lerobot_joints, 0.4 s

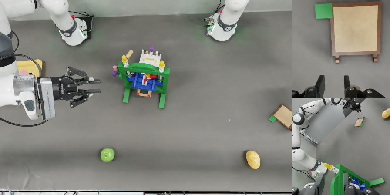R joints 140 -63 -85 -81 -8 113 -17, 597 -155 509, -22 87 -43, 72 -16 -68, 29. L joints 53 55 -41 -75 39 119 145, 686 846 103, 4 2 -100, -67 74 -1, 29. Camera 827 39 1061, -32 -4 -95, 0 100 -4
{"right_j1.pos": 140.4, "right_j2.pos": -63.4, "right_j3.pos": -84.5, "right_j4.pos": -81.0, "right_j5.pos": -7.5, "right_j6.pos": 113.1, "right_j7.pos": -16.8, "right_grip.pos": 34, "left_j1.pos": 53.1, "left_j2.pos": 55.0, "left_j3.pos": -41.3, "left_j4.pos": -74.8, "left_j5.pos": 39.2, "left_j6.pos": 118.5, "left_j7.pos": 144.8, "left_grip.pos": 35}

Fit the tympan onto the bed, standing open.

{"right_j1.pos": 140.4, "right_j2.pos": -63.4, "right_j3.pos": -84.5, "right_j4.pos": -81.0, "right_j5.pos": -7.6, "right_j6.pos": 113.1, "right_j7.pos": -16.8, "right_grip.pos": 35, "left_j1.pos": 52.6, "left_j2.pos": 58.7, "left_j3.pos": -40.4, "left_j4.pos": -74.8, "left_j5.pos": 41.7, "left_j6.pos": 120.9, "left_j7.pos": 143.5, "left_grip.pos": 35}
